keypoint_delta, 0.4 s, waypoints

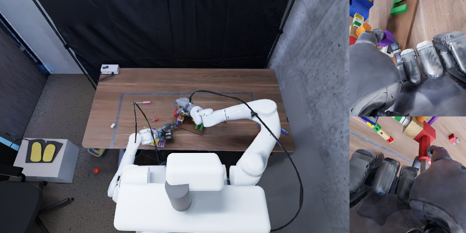R -18 1157 683, -28 96 5, 1 5 -100, 17, tips -49 -152 237, -46 -177 237, -25 -147 137, -3 -149 133, 15 -155 126. L -15 1232 610, 95 6 30, -5 100 -4, 15, tips -68 154 224, -69 179 226, -35 153 129, -16 156 127, 5 164 120. Camera 1321, -2 88 48, 100 2 0

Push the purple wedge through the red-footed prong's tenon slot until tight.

R500502499500501482500499517 L499498503500487500499517499r500500500
